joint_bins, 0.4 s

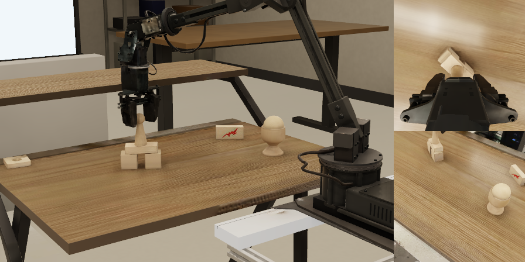R joints 24 27 -12 1 75 11, 369 161 96, 0 0 -100, 21 -98 0, 39. Camera -623 732 366, 79 -56 -25, -58 -82 -1

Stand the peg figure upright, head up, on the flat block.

128 105 131 128 150 128 255
